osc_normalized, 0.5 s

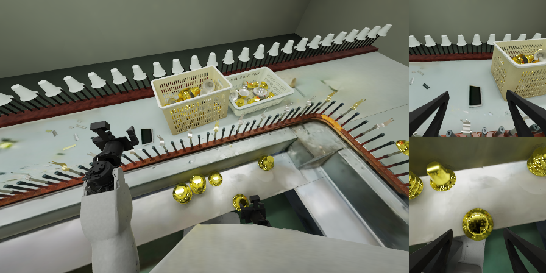R 213 -175 143, 63 9 -77, 12 -99 -2, 78. L 458 409 510, 94 23 -26, 24 -97 0, 89. Base. Head 0 58. Camera 160 61 944, 53 0 -85, 0 -100 0

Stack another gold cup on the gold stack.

[0.020, -0.025, 0.008, -0.016, -0.013, -0.007, -0.78, 0.000, 0.000, 0.000, 0.000, 0.000, 0.000, -0.99, 0.000, 0.000, 0.000, 0.000, 0.000]
